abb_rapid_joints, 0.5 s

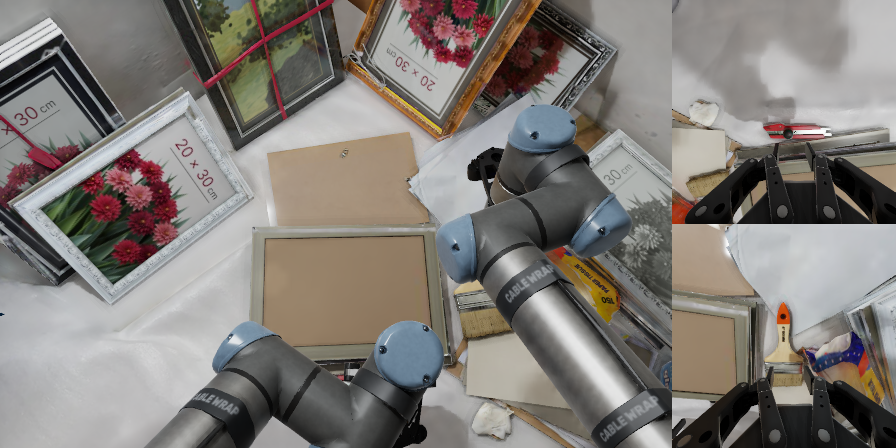R joints -62 -110 -95 -78 92 10, 537 -157 116, -20 -6 -98, 31 -95 0, 50. L joints -117 -88 -128 -54 90 149, 300 7 89, 0 0 -100, -6 100 0, 45. Camera 210 77 972, 38 5 -93, 13 -99 0
T_ROB_R: MoveAbsJ [-61.8,-109.8,-94.7,-77.6,92.2,9.8], vmax, fine, tool0;
T_ROB_R: g_MoveTo 49.8;
T_ROB_L: MoveAbsJ [-116.6,-87.7,-127.8,-54.3,90.3,149.5], vmax, fine, tool0;
T_ROB_L: g_MoveTo 44.6;

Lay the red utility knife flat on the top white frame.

T_ROB_L: MoveAbsJ [-117.0,-95.0,-132.3,-42.7,90.2,149.1], vmax, fine, tool0;
T_ROB_L: g_MoveTo 44.7;
